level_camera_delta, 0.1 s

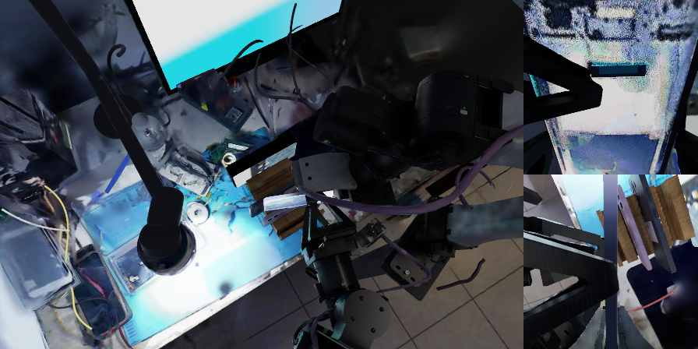R 124 530 166, -23 97 -4, -16 0 99, 5. L 86 549 149, -24 1 97, 0 100 -1, 79. Camera 762, 0 94 35, 100 0 0

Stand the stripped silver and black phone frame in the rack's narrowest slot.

R498498500500501502495 L499505498498500501459
